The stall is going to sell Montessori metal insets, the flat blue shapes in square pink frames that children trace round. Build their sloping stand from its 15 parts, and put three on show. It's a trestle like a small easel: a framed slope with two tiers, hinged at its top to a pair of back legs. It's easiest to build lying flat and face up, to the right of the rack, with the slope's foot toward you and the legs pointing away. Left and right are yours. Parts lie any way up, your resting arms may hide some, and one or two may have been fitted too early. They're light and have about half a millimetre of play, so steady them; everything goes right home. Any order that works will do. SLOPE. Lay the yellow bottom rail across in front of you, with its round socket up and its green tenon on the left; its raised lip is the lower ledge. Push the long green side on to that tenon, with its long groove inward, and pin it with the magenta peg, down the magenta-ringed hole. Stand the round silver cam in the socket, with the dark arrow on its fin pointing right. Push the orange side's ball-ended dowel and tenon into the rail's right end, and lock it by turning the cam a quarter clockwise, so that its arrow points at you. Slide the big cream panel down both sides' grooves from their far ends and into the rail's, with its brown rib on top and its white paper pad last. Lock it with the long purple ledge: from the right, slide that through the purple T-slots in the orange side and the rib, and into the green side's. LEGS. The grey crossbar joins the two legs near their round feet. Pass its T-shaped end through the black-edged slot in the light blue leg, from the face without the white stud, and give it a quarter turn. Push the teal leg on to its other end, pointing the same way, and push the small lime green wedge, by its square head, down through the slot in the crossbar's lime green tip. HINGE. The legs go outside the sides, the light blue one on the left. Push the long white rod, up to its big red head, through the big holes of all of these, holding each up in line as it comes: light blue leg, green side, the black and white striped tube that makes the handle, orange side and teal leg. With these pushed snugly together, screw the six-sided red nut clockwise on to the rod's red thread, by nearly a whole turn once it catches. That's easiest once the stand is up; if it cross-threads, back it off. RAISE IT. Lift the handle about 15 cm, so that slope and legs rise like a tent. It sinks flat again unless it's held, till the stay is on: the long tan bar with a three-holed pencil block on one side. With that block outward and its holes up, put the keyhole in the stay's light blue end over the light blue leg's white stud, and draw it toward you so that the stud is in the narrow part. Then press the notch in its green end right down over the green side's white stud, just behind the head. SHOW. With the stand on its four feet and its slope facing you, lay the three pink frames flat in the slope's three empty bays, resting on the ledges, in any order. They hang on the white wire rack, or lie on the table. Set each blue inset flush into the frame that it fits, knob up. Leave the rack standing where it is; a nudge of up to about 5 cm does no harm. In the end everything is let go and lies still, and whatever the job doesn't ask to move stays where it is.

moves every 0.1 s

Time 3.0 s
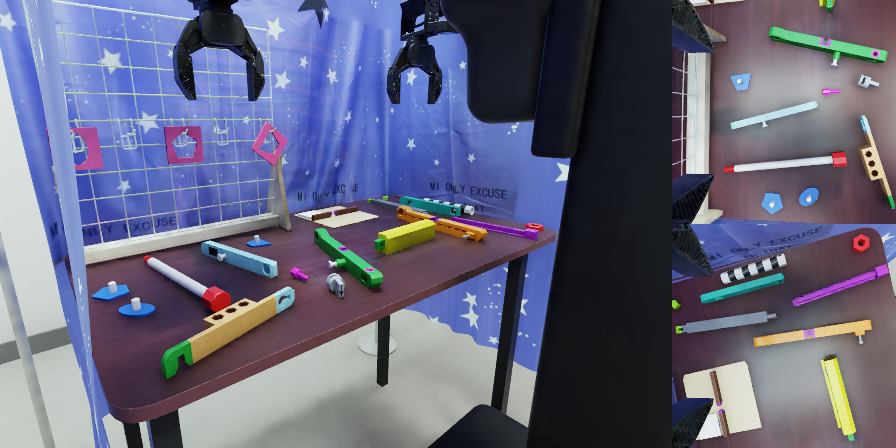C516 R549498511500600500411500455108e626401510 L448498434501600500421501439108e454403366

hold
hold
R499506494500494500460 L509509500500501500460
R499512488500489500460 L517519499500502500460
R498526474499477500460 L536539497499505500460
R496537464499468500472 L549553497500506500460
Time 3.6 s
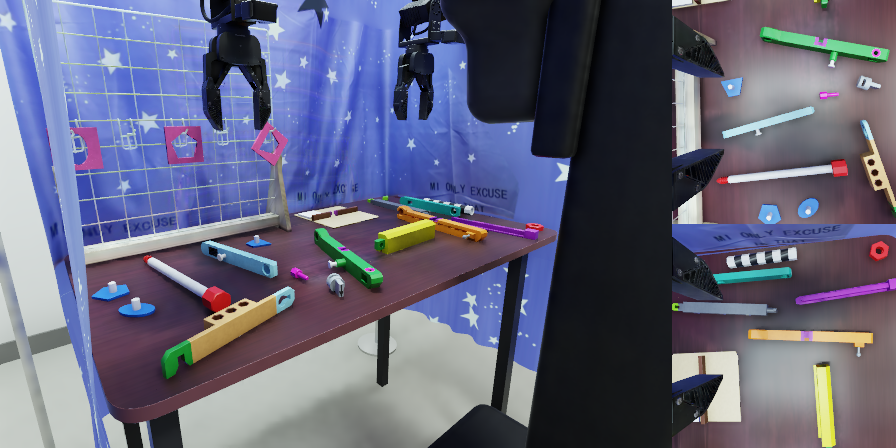C516 R548505505499600501424500435070e619403511 L457509435499600501418499442067e453406368

R496547452499460499489 L563566495499508498472
R496553446499454499500 L568572494499509498482
R496558440498449498500 L571575492498510498492
R496560438498448498500 L572574491498510497500
R497559438498449498500 L564565491498508498500
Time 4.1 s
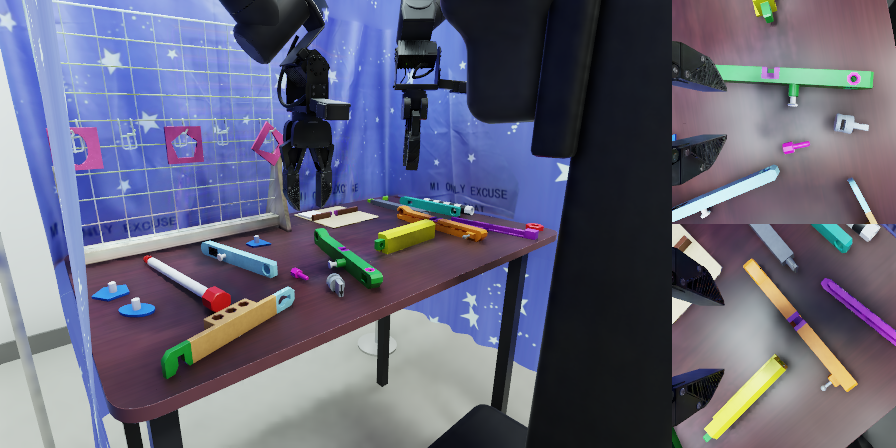C516 R543533480499600501502501400064e592414514 L488544434499600502411500455045e448420387

R498557440498451498500 L557557490498507498500
R498549447499457498500 L538538492498505498500
R499543453499463498500 L523522494498502499500
R499530467499474499500e470537486 L508509500
R501520478499483499500e487534494 L503503499
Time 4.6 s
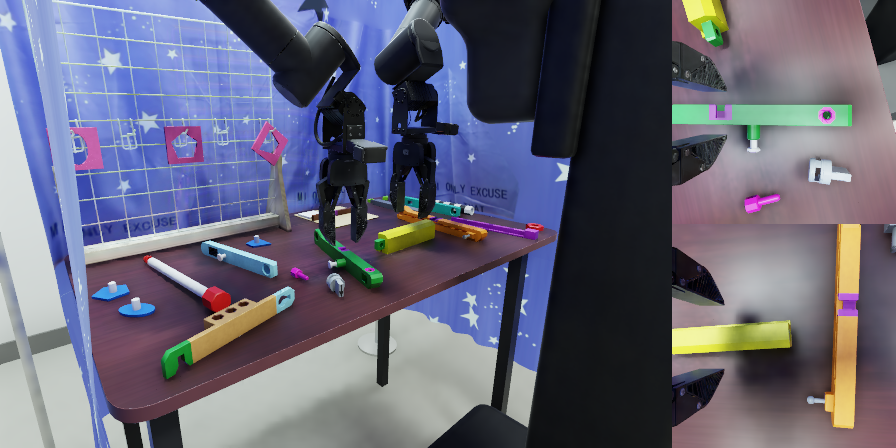C516 R541554459500600501563501422064e566430506 L502558432501600500408500460045e450433401

R500510487499493499500
R501503493
hold
hold
hold
R500510500
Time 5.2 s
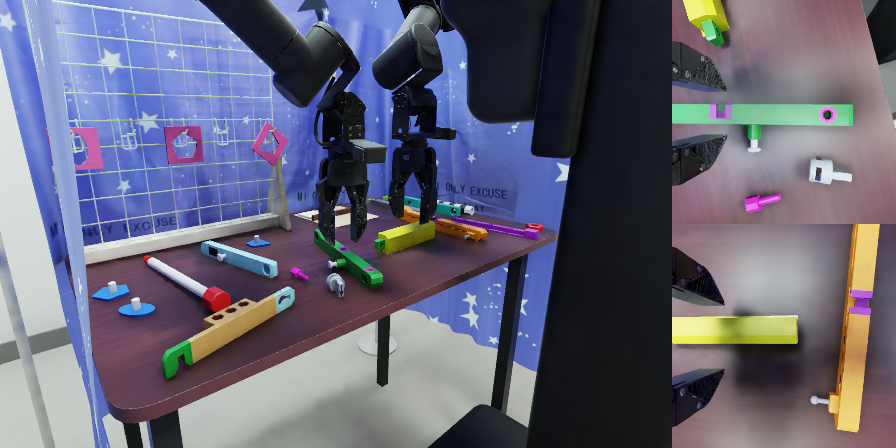C516 R541556457500600500566500425064e565435505 L502558432500600500408500460045e450434401

R501519500
R504516498e506524504
R505509496e509523505
R505501491
R507496490
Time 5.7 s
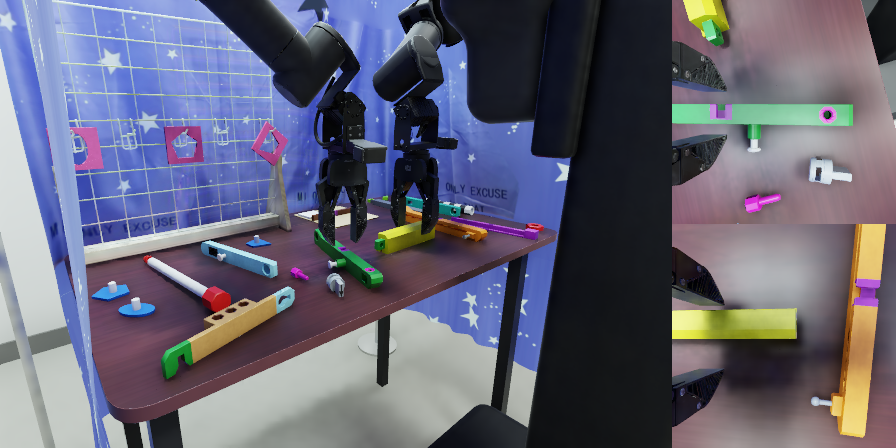C516 R543561455501600501566500425064e566443506 L502558432500600500408500460045e450434401

R509493490
R510493489e509510504
R510495489e510514504
R511498486
R509499488
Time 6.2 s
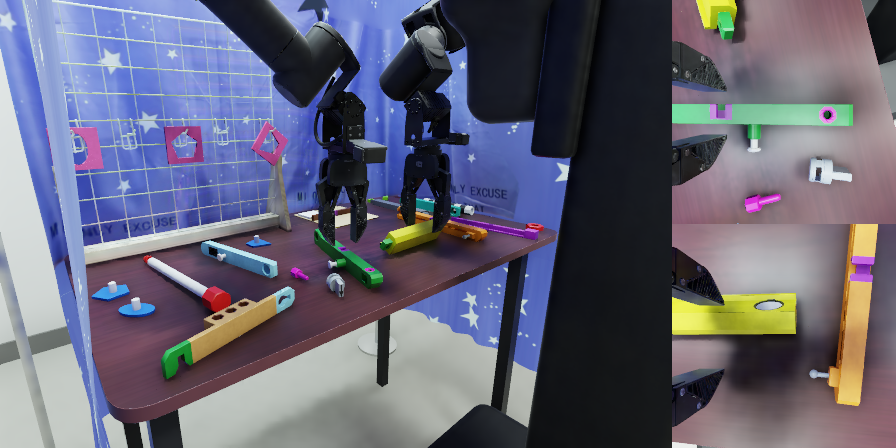C516 R547558450501600501566500425064e568447507 L502558432500600500408500460045e450434401

R506500492
R508498491e506512502
R510496489e507513502
R507498491
R503499497
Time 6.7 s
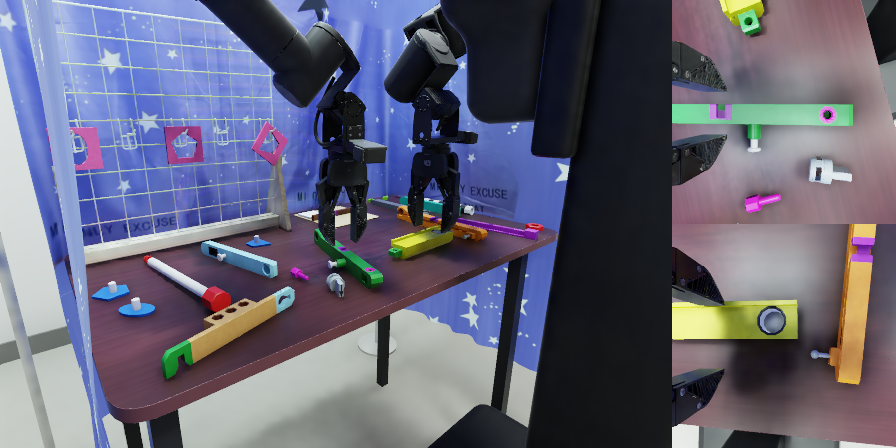C516 R550557447501600500566500425064e570451507 L502558432500600500408500460045e450434401

hold
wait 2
R495502506 L500505500
R490505512 L499510499
R489515513 L500518499
R491523510e507518499 L501524499
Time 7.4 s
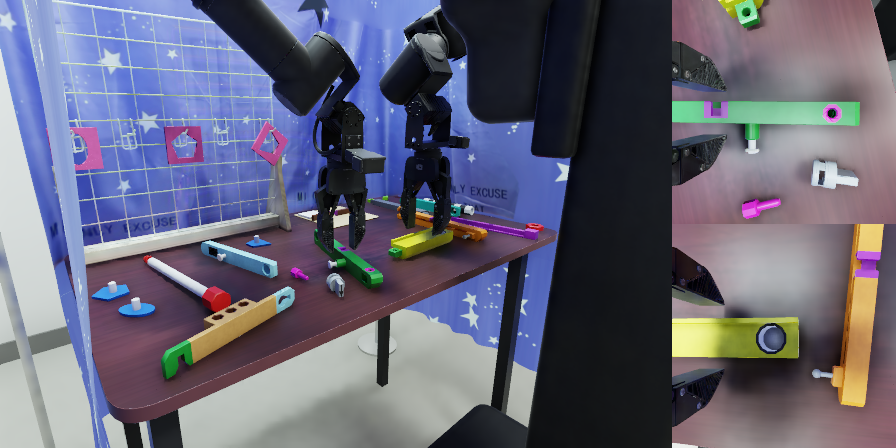C516 R546561451500600500566500425064e570452507 L501563433500600500408500460045e450436402

R499523504e507522498 L502517498
R502520499 L502508497
R501511499 L501503500
R502504499
hold
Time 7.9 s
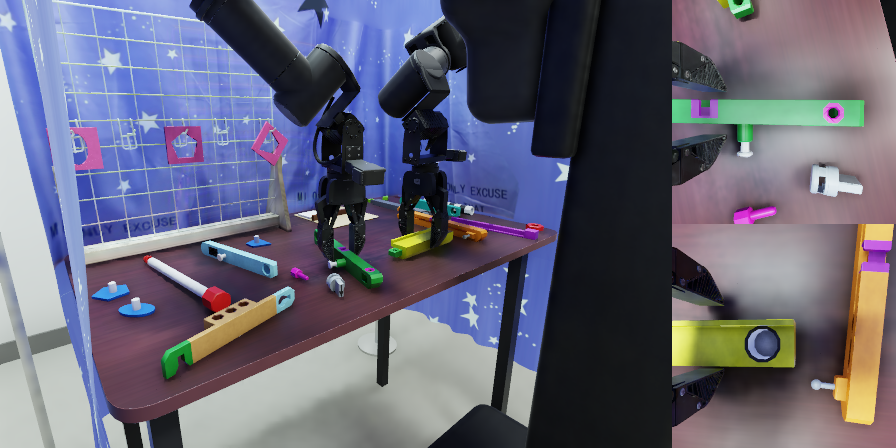C516 R546567451501600500566500425064e572458506 L501567432500600500408500460045e451439404

hold
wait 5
R500501500500500500460 L500500499500500500460
R500501500500500500460 L500500500500500500460
R500500501500500500460 L500500500500500500466
R500500501500500500461 L500499500500500500480
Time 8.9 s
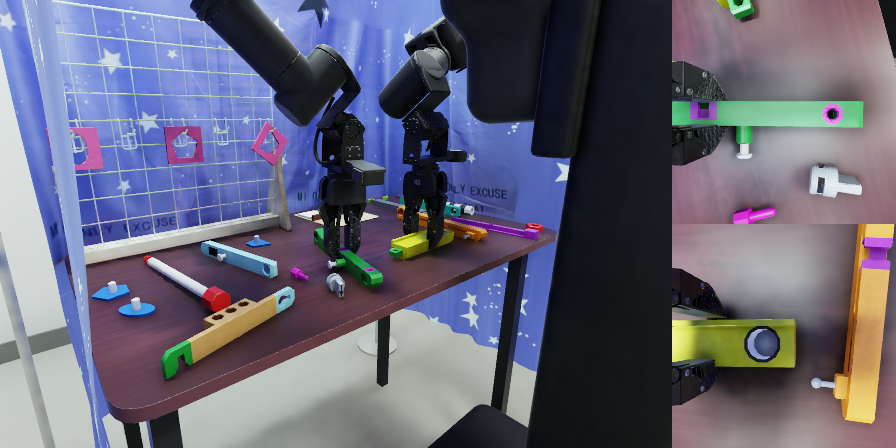C516 R547568451501600500566500425041e572458506 L501567432500600500408500460022e451439404

R500500500500500500461 L500499500500500500480
R499500500500500500461 L500500500500500500480
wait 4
R500493500 L501494501
R500485500 L501488501
R506488490500502501490 L510491514500494500490
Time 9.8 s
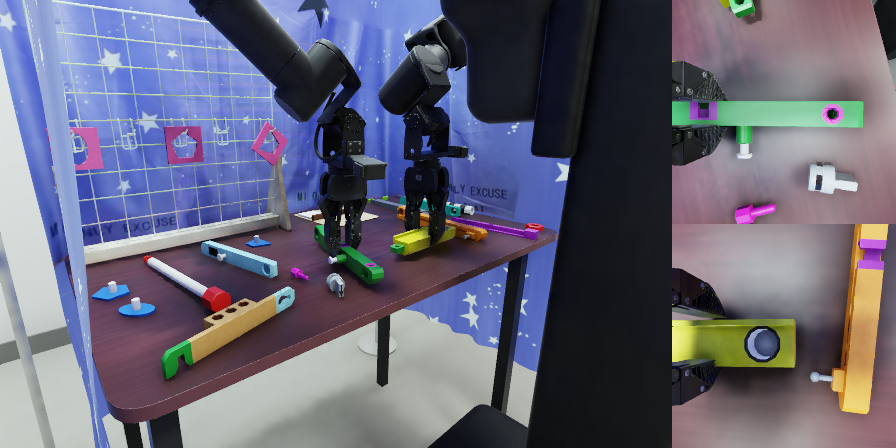C516 R547565450501600500565500424041e572457506 L502564432500600499409500458022e451439404

R513496480500505501490 L520497526501488500490
R521501471499506499490e506521495 L527501533501486499490
R523502470500505499490e506524494 L527502531500486499490
R514507479499503499490 L517505520501492500490
R506512491 L508509507
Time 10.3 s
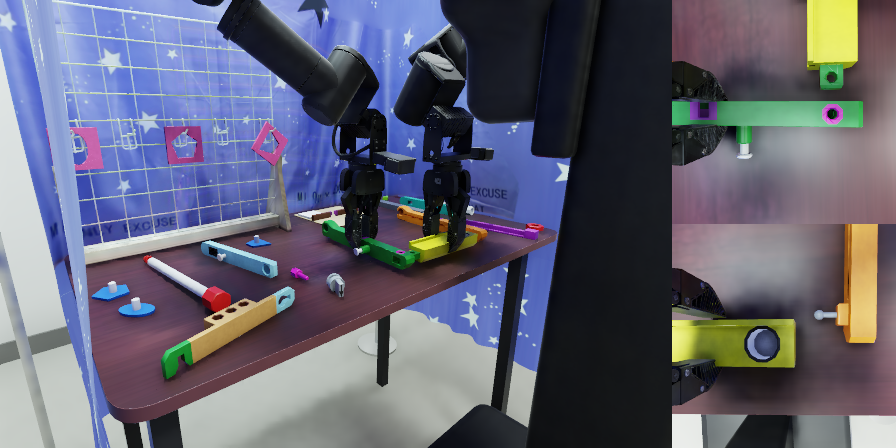C516 R554566440501600500559500419041e574464504 L512565445501600500419500441022e455446411

R500509499 L501507500
R501503499e504505500 L500503501
hold
hold
hold
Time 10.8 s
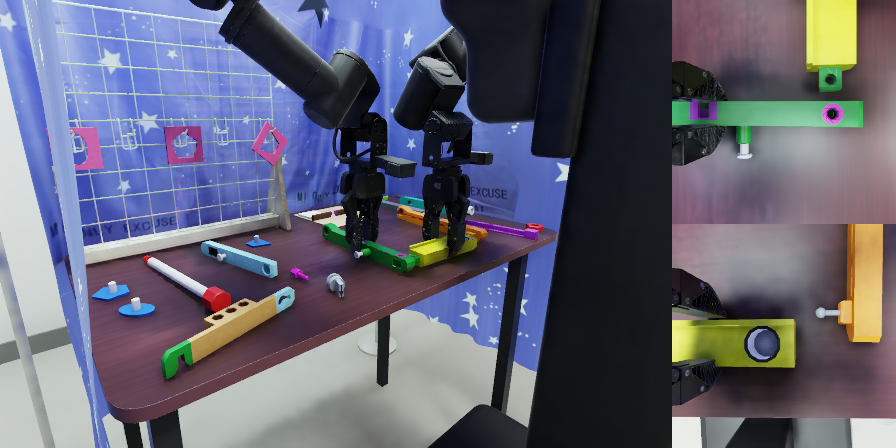C516 R554567440501600500559500419041e574466504 L512567445500600500419500441022e455447412

hold
L502501503
L505502504
L508501505
L508500505
L510500507
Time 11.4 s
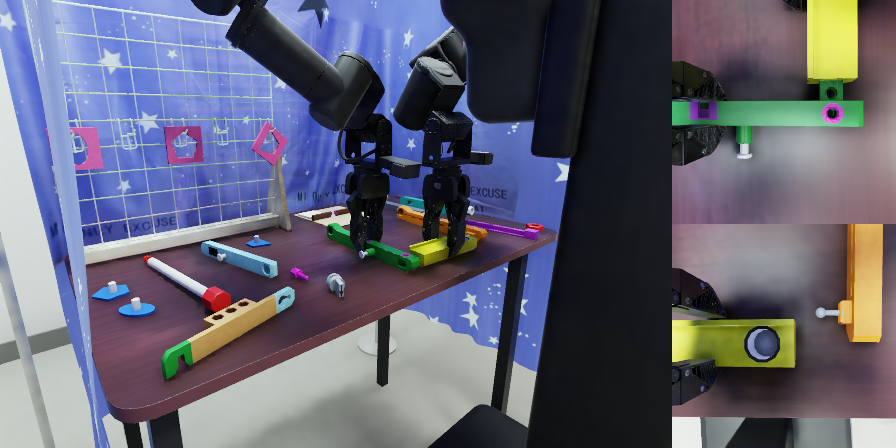C516 R554567440501600500559499419041e574467504 L515567447500600500419500441022e457448414

L511500508
L510500508
L507500505
L504500503
L502500501
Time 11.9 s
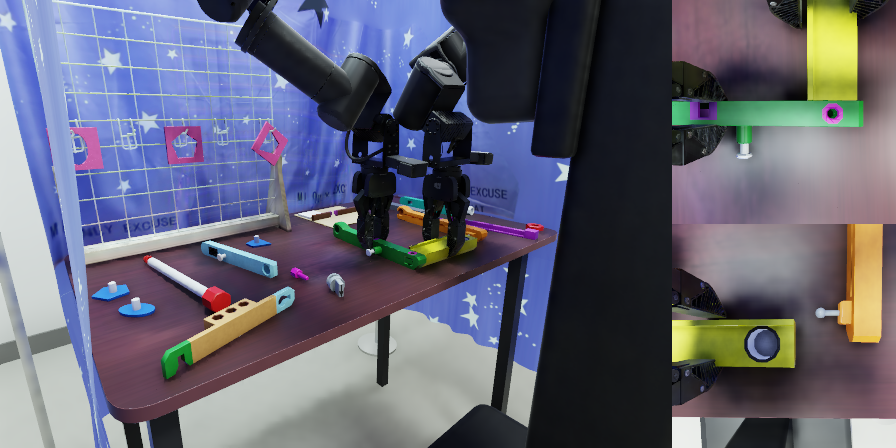C516 R554567440501600500559500419041e574467504 L518567449500600500419500441022e459449417

hold
hold
R500500500500500500518 L501500501500499500517
R500500500500500500518 L501500501500499500517
R500500500500500500516 L500500500500500500515
R500500500500500500507 L499500500500500500507
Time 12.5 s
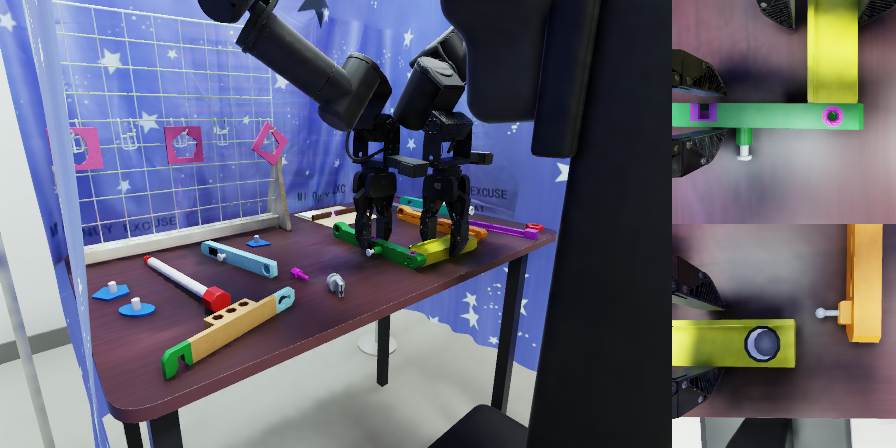C516 R554567440501600500559500419056e574466504 L518567449500600500419500441037e459450417

hold
hold
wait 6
R500489500
R500479500
R497475502500501502500
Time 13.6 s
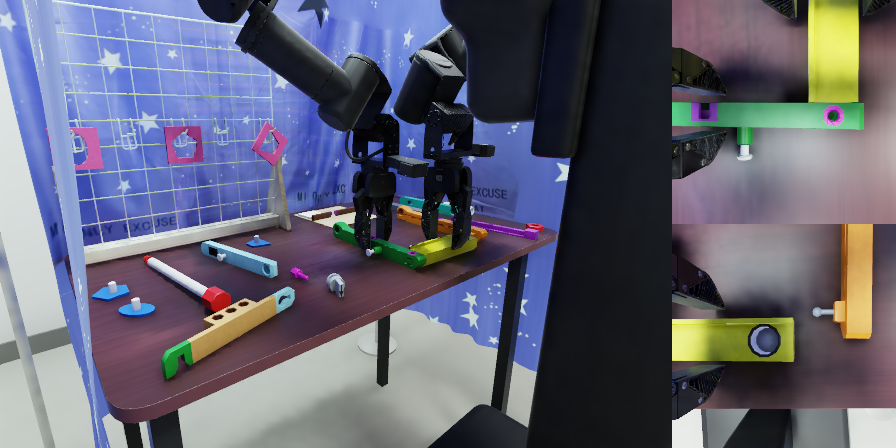C516 R555562440502600500559499419057e576464506 L518567449500600500419500441038e459450417

R497476503500503502500
R500483511497514503500
R502490520495524506500e557498525
R507491530493536506500 L500491499
R510490533490543507500 L501483499
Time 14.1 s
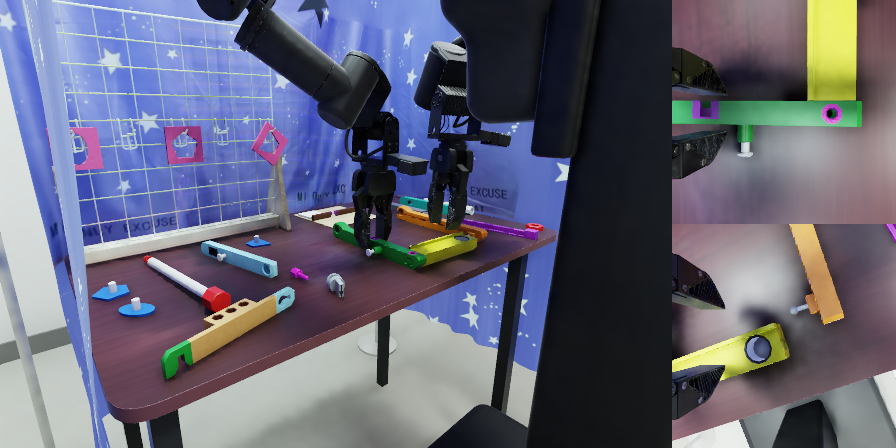C516 R556555449492599493522495402057e600460514 L518565449500600500419500441038e458448416

R511489539487549506500 L499478499500500499500
R513488541484552505500 L497477499499500498500
R511488543483550503500 L480487485495497494500
R512489541482547502500 L464497473491495491500
R508492537485539501500 L444504459487492489500
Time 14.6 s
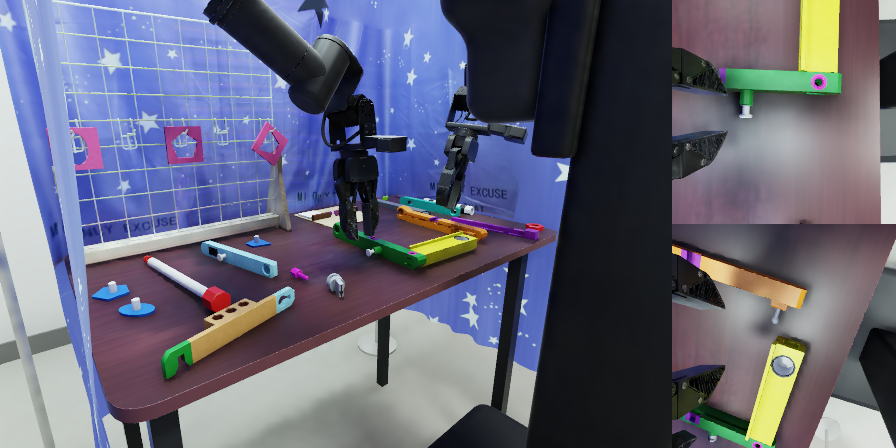C516 R562549468473594478442466426057e647450509 L509559440512599489422503438038e452441405

R509494531487532499500 L436505454485490486500
R504496520492519500500 L432506453484489487500
R502499512497509500500 L434506455484491488500
R500499503499503500500 L450505466487493491500
L464505476491495495500
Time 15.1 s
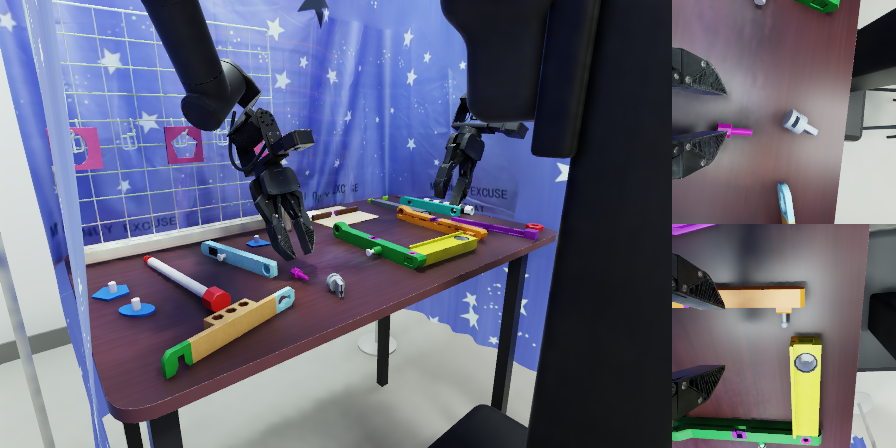C516 R564548475468591476426460446057e656446503 L480561419536588469432502426038e447441393

L484503488496498498500
L495503496
hold
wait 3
L502504499
L503507498
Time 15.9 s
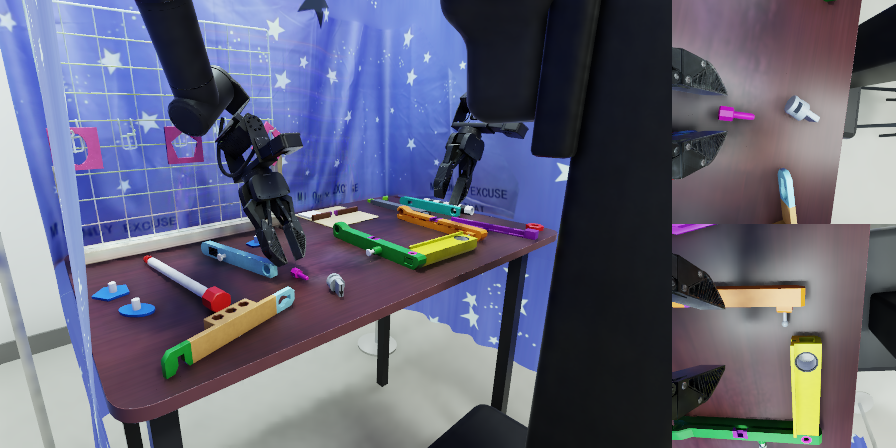C516 R564548475467591476426459446057e656446503 L478562416538587467433501425038e448443393

L505511495
L505513495
L504508497
L502502499
hold
